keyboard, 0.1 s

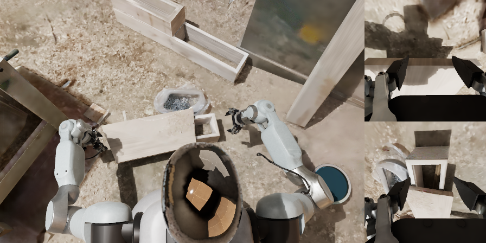R 228 1322 470, -33 93 17, 9 21 -97, 71. L -389 1411 393, 21 97 11, -43 0 90, 71. Camera 1552, 1 94 34, 100 -1 0

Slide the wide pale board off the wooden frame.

R> x1 L> d6 f2 w1 x1
